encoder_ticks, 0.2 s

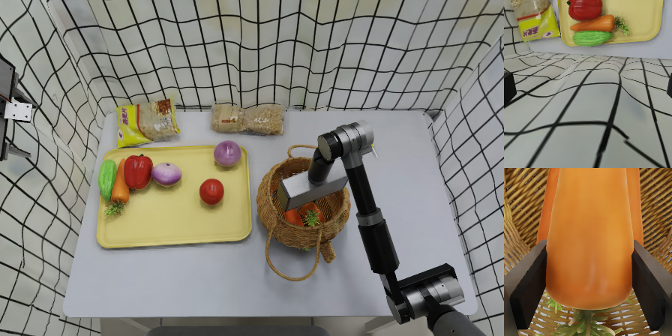R joints 133 -96 -109 -83 10 123 1, 466 -143 106, 5 2 -100, 39 -92 0, 37. L joints 111 -108 -70 -99 144 53 119, 460 382 445, 30 -2 -95, -95 0 -30, 82. Camera 79 -8 981, 49 0 -87, 0 -100 0
3565,953,813,1100,2160,3448,2059,37,3308,815,1255,920,3692,2651,3405,82

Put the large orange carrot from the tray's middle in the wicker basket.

3529,965,803,1063,2154,3412,2066,22,3308,815,1255,920,3692,2651,3405,82
